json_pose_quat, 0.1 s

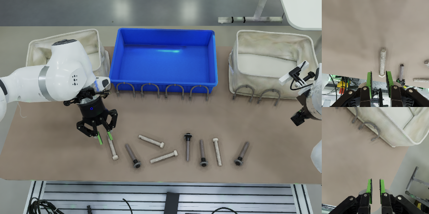R 367 -409 190, 39 -23 -89, 47 -78 41, 16. L 330 214 53, -42 -18 -89, 40 -92 0, 28. Camera -1 0 853, 49 3 -87, 2 -100 -2
{"right": {"position": [0.367, -0.409, 0.190], "rotation": [0.172, 0.930, 0.284, 0.160], "gripper": 0.016}, "left": {"position": [0.330, 0.214, 0.053], "rotation": [0.047, 0.952, 0.196, -0.229], "gripper": 0.028}}

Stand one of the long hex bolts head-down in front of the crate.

{"right": {"rotation": [0.173, 0.930, 0.283, 0.160], "gripper": 0.017}, "left": {"position": [0.328, 0.208, 0.051], "rotation": [0.049, 0.951, 0.193, -0.237]}}
